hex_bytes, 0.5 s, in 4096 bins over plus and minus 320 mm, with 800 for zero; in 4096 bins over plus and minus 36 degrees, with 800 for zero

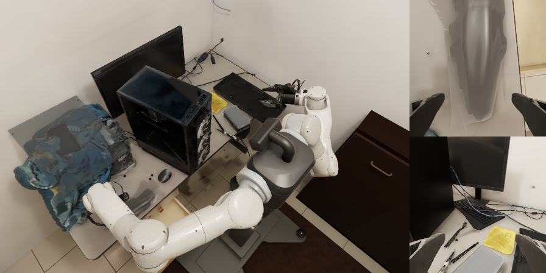R 304 935 872, -93 23 29, 30 0 95, 82. L -389 1110 328, -6 100 6, 58 8 -81, 81. Camera 1194, 1 83 56, 100 -1 0

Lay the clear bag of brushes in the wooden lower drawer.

8008008008008008000007ED7FA8C075682E81100C
